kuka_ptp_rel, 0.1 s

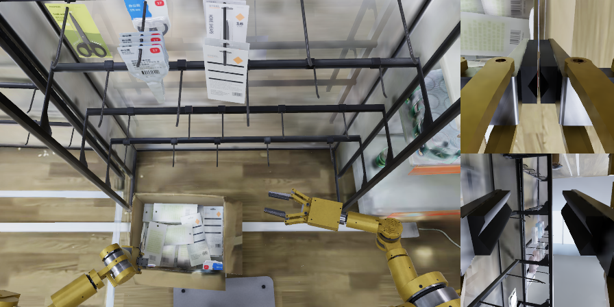R joints -113 64 101 -87 115 66 74, 368 -178 620, 30 93 -20, -95 32 2, 44. L joints 86 86 -49 -78 -7 78 43, 220 295 320, -1 -4 -100, -99 12 1, 2. Camera 68 -50 1909, 35 -1 -94, -5 -100 -1

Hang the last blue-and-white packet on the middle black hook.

R: GRIP(44.8)
L: PTP_REL {A1 -0.38, A2 -0.11, A3 -0.20, A4 -0.79, A5 -0.28, A6 1.15, A7 0.08}
L: GRIP(0.0)
